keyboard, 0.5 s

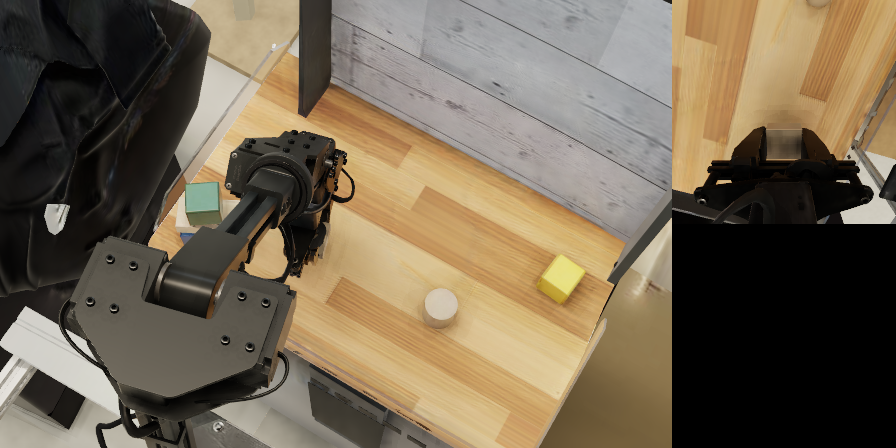R -22 820 319, 1 100 1, -24 1 -97, 30. Camera 869, 0 93 37, 100 0 0

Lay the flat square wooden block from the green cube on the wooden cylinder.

> d52 r27 s29 e13 x30
